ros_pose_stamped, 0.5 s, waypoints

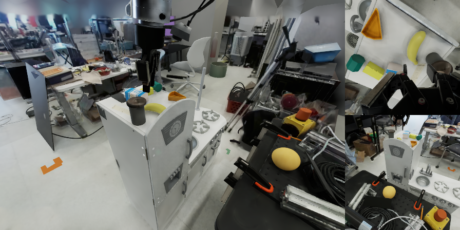R 659 227 199, 11 5 -99, -59 81 -2, 47. Camera 313 466 373, 58 -58 -57, -70 -71 1
pose: {position: {x: 0.6588, y: 0.2268, z: 0.1987}, orientation: {x: -0.311, y: 0.948, z: 0.007, w: 0.059}}
gripper: {position: 0.0465}

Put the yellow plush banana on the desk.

pose: {position: {x: 0.6339, y: 0.2126, z: 0.1244}, orientation: {x: -0.239, y: 0.967, z: 0.022, w: 0.082}}
gripper: {position: 0.0467}
